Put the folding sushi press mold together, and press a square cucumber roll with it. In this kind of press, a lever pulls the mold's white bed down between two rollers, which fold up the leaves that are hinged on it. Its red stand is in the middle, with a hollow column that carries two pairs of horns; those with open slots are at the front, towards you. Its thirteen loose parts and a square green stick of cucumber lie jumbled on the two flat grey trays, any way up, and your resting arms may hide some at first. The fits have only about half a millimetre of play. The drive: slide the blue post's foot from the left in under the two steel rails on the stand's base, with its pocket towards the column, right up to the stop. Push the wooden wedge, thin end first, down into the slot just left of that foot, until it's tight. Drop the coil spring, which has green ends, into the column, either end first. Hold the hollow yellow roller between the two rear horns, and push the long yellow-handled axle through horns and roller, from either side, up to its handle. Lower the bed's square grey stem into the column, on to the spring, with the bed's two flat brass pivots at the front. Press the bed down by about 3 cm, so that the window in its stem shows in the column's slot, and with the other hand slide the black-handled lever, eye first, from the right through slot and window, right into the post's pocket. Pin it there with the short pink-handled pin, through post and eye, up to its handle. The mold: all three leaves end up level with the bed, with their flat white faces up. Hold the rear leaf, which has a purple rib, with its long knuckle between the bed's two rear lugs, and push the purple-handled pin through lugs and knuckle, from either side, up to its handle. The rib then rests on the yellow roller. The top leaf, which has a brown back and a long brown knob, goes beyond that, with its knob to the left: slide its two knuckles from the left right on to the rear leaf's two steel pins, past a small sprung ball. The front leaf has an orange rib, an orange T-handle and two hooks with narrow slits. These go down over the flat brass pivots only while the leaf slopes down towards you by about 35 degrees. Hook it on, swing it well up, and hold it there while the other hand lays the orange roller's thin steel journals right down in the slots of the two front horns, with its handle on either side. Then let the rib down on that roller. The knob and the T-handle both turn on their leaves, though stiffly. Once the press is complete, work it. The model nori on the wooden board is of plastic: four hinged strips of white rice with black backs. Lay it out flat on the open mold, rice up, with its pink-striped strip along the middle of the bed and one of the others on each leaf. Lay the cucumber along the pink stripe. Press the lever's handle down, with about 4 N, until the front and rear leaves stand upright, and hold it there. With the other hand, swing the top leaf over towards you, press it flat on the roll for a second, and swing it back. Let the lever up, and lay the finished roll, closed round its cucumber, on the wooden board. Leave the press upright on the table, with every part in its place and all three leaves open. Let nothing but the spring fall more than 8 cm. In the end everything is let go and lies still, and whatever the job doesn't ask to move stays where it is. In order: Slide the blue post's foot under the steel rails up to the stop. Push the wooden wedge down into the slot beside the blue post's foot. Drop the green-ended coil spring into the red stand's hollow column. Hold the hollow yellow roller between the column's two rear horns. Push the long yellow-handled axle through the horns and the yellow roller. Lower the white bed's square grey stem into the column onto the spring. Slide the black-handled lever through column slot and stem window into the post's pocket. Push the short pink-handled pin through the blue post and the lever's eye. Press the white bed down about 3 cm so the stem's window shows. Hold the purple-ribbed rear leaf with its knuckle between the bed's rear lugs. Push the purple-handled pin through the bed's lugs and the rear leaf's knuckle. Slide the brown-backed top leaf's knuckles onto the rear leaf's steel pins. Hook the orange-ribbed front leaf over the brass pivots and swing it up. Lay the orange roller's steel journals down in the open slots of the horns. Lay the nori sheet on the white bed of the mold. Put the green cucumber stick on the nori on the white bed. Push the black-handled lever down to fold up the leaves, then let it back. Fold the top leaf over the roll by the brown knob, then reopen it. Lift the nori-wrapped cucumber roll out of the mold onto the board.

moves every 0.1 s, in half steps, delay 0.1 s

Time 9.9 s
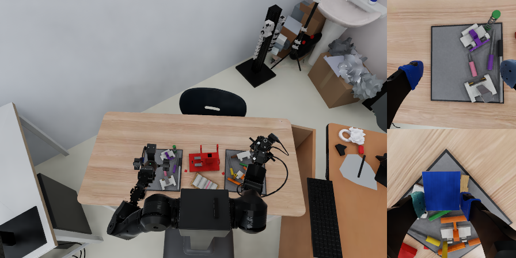C562 R588783364520597517564500423040e557734304 L449761348497578562600507495095e429729266

hold
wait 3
R489494495507500503490 L512494497499502491460
R477490491515498507490 L523488494497504485460
R467490491517494510490 L528484495498504482460
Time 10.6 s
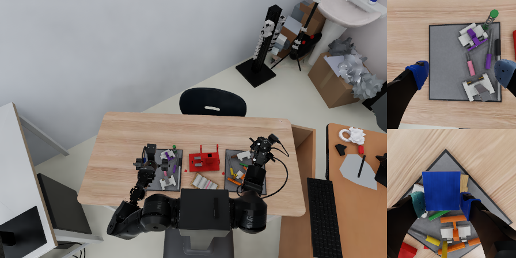C562 R587782363520596520564503423040e557736302 L450761347500579561600504495071e429729266

R466490489518494512490 L532482493496504481475
R458482485526494514490 L544476490495504475487
R452476479533492516490 L553470488493506468500
R447474476534492518490 L557468488494506466500
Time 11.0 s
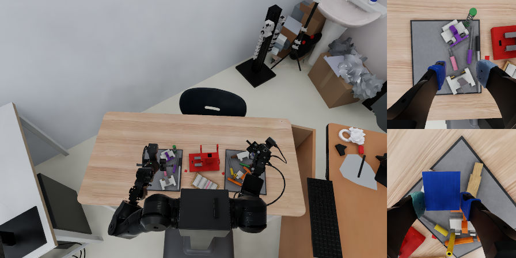C562 R579779361509593535566521428040e553741293 L457758345515581557599487492037e430730267

R451470478535494515490 L554468490494506466500
R450470476535494515490 L556470486492506464500
R450470476536492517490e483510425 L554468487494506466500
R450472476536492517490e490504422 L556468486494506466500
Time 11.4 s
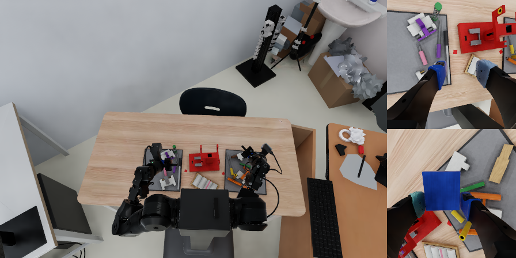C562 R568773356495582557565546440040e545745280 L468752342537578550592463490036e432732268

R452474472532492515490 L554468487494506466500
R446472474533492516490 L554470487492506464500e511510505
R447472476533492516490 L554470487492506464500e515512504
R450474473533494516490e493486430 L553472486491504465500
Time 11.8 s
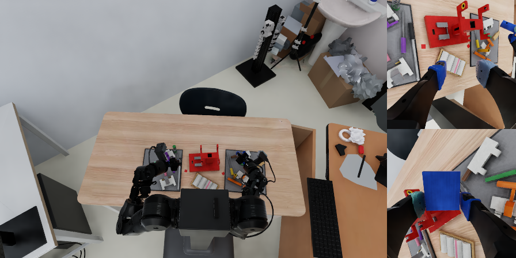C562 R557768352482564574562566458040e541745267 L480747339558569543579440489036e435735269

R450472473534494518490e502482426 L556474483490506464500
R445478470532488515490 L556474483491506465500
R444474475533490516490 L556472483491506465500
R440474476532492519490 L555472484491506465500
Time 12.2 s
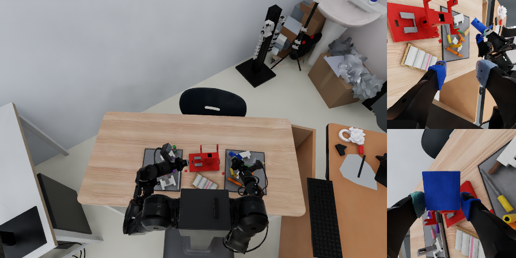C562 R548762347472542586555581479040e539741254 L491742335575555536562422491036e441739270

R439474474532492522490e508478451 L556472486492506464500e559528501
R440476473532490522490e522480454 L562486494492504471500e567528505
R441484470530488516490 L566498504495504479500
R445480472531490517490 L541500506498502489500
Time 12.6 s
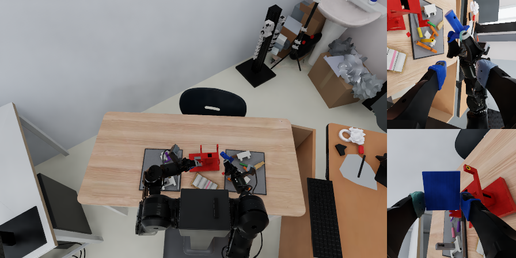C562 R537756342463515592545589504040e538737246 L503738333587539530543410494036e450744270

R445476472532492522490e511490480 L512500504
R445476472532492522490e519492485 L501500504
R441480470531488517490 Le514504500
R463490482517492510490 Le516504501
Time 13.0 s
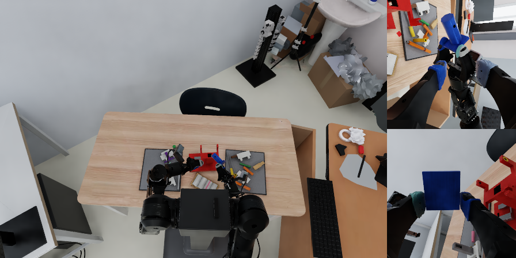C562 R527750337458487590533590528040e540735243 L506738333588537529540409495036e453745271

R464492483514490510490
R467484484521494513490e607504526
R456488479521488510490
R470494489511492505490
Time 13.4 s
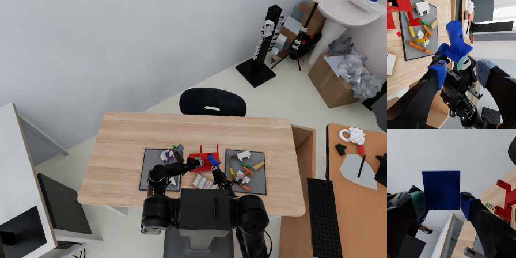C562 R521747334458472586525588541040e554736245 L506738334588537529540409495036e455745271

R477494491508494504490
R483492492510496508490e529506529
R480494492511494505490e530506533
R482496491509494503490
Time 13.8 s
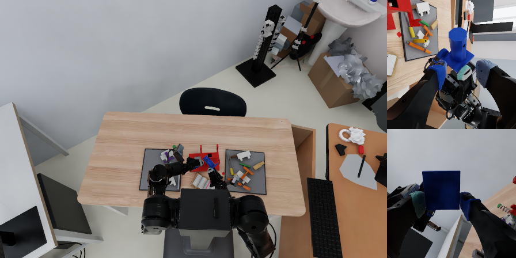C562 R517745332457463582520585548040e561737250 L506738334588537530540409495036e455745271

R485496493508496504490
R485496493508496504490
R485494493508496504490
R488496496507496503490
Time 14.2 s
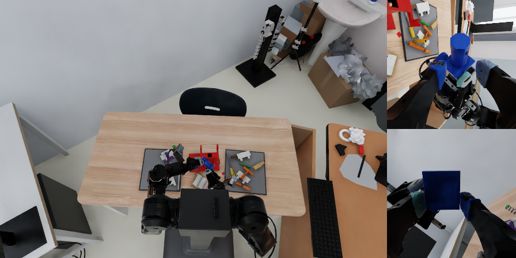C562 R514743330457457579517583553040e563738254 L506738334588537530540409495036e455745271

R493500497
Re512500514
Re511498509
hold
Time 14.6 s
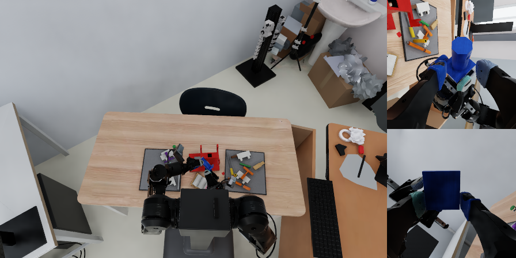C562 R513743329456455578515582556040e564738256 L506738334588537530540409495036e455745271

hold
hold
hold
hold
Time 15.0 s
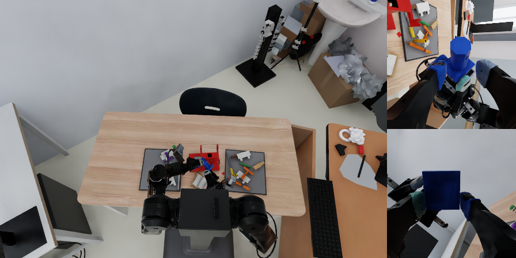C562 R513743330456455578516581556040e565738257 L506738334588537530540409495036e455745271

hold
hold
hold
L509504503503500501500
R501500502 L517506508
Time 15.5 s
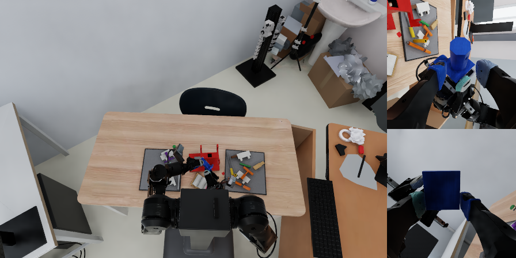C562 R513743329455455577515581556040e565738257 L506738334588537530540409495036e455745271

L522506507503500501500
Re521498524 L512502504
Re526496528 L511504502
L512504504
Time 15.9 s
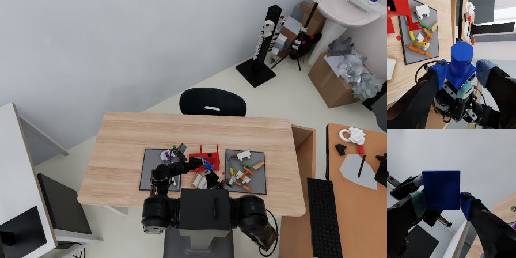C562 R513743330456455578515582556040e567738259 L509739335588537531541409493036e457746271

L515506504
L509504503
Re521496527 L508504502
Re523496530 L511504502
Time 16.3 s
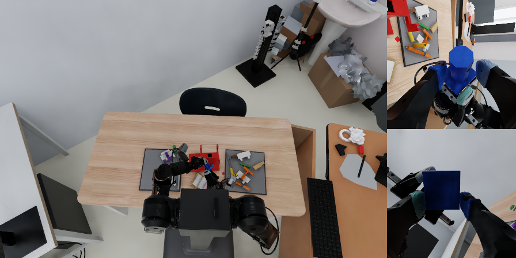C562 R513743330456455578515582556040e568738260 L511740336588537531541409493036e458746272

L510502500500500500463
L506500501500502500463
R500500500500500500514 L503500501500500500477
R500500500500500500512e511498517 L502500499500500500477
